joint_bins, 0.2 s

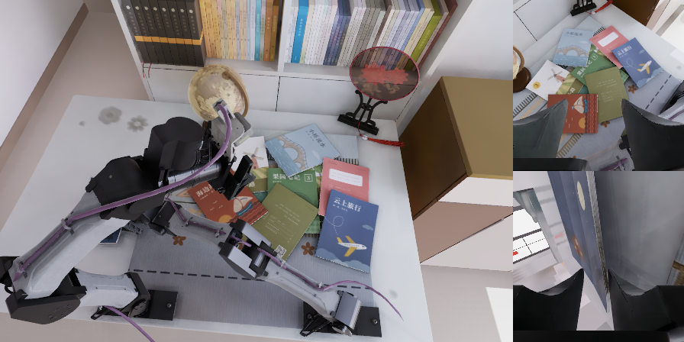R joints 68 164 142 -15 -6 85, 220 401 28, 21 78 -59, -14 -58 -81, 30. L joints -49 76 100 -50 0 0, 239 9 402, 59 -68 -43, -75 -66 0, 69. Camera -100 -35 966, 50 2 -87, 7 -100 2

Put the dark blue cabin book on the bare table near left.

127 106 94 137 127 126 89 128 128 128 128 128 128 206
